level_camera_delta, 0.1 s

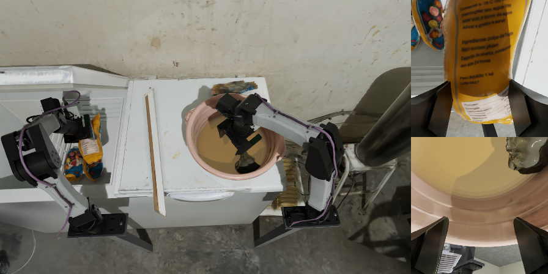R 107 853 442, 1 99 15, 62 11 -78, 87. L -503 953 515, 13 90 42, 97 -19 12, 68. Camera 1338, 1 88 48, 100 -1 0

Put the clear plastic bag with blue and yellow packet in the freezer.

R550525476484507478500 L489536492492499512460
